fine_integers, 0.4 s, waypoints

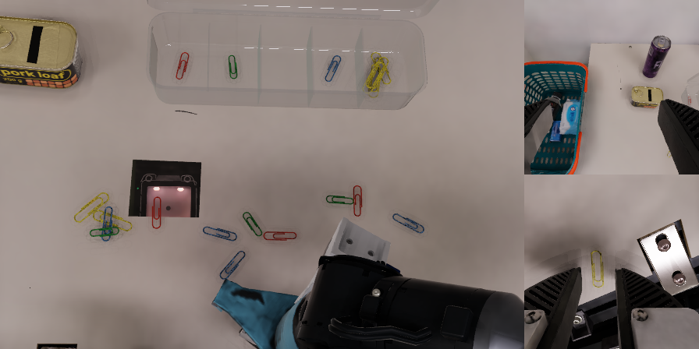R 73 -86 25, 2 6 -100, -47 -88 -6, 28. L 213 290 338, 80 0 -60, 1 -100 2, 94. Camera 7 -11 699, 34 -7 -94, -1 -100 7
7309,-8587,2465,-29881,7516,-118,2805,21330,28961,33843,27964,343,13976,9380

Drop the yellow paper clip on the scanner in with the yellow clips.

7581,-8490,879,-29820,7415,-134,2828,21331,28960,33844,27944,345,13981,9380
